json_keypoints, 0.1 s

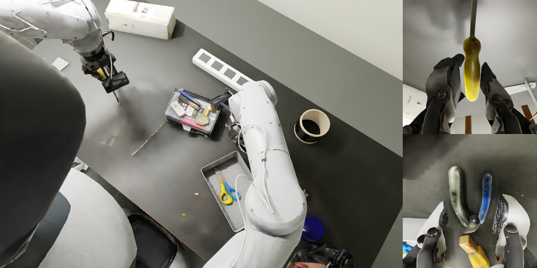R 513 -98 20, 2 1 -100, 94 -34 2, 57. L 384 337 121, 0 0 -100, -93 37 0, 18. Camera 154 -204 961, 28 21 -94, 60 -80 0
{"right": {"points": [510.7, -99.4, 140.1, 476.9, -85.1, 19.6, 549.2, -111.4, 20.7]}, "left": {"points": [384.2, 337.5, 240.6, 366.1, 344.3, 120.6, 401.7, 330.1, 120.6]}}

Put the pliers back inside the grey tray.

{"right": {"points": [509.8, -98.2, 135.3, 477.3, -84.6, 14.8, 546.6, -109.5, 15.8]}, "left": {"points": [384.0, 337.6, 240.5, 374.5, 340.9, 120.5, 393.0, 333.5, 120.5]}}
